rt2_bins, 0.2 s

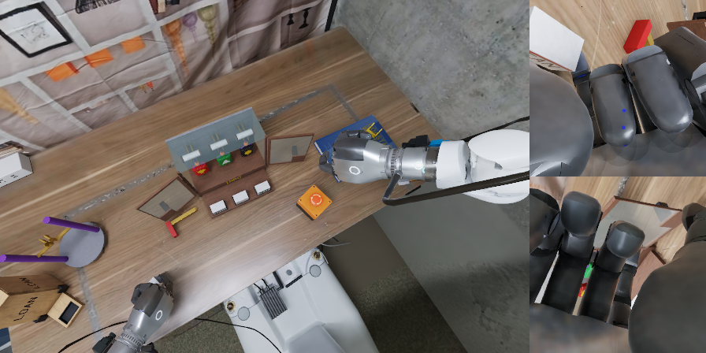R 482 -262 253, 65 -36 -67, -48 -88 -1, 42, tips -53 -133 240, -50 -187 240, -11 -127 172, 11 -127 167, 23 -134 139. L 443 320 39, 76 32 -57, 39 -92 0, 41, tips -75 140 221, -76 194 222, -32 148 128, -13 151 125, 2 166 111. Camera 351 12 776, 29 -16 -94, -47 -88 0

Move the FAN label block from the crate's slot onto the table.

0 128 128 128 128 128 128 139 128 128 128 128 128 128 128 128 128 128 128 128 128 128 128 128 128 124 128 128 128 255 128 128 128 128 128 128 128 128 128 128 128 128 128 128 128
